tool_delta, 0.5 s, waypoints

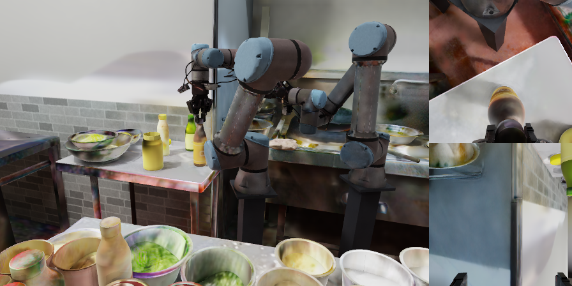R 231 177 1449, -71 0 71, -71 -1 -71, 87. L -62 282 1290, -1 100 0, -72 0 -69, 32. Camera 539, 0 29 96, 100 -1 0

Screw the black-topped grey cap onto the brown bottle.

R500500500500500500501 L501500498500500554469
